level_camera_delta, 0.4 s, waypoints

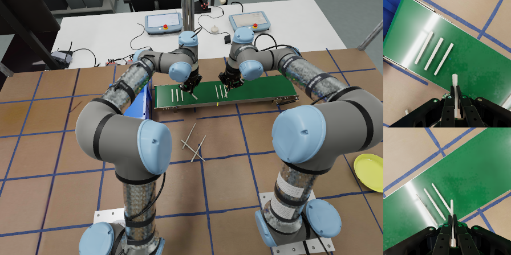R 180 805 651, 0 100 1, 90 1 -44, 5. L -20 804 633, 0 100 0, 80 0 61, 7. Camera 946, -2 89 46, 100 2 0

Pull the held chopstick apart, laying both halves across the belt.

R509517523500467500495 L487518522500534500493
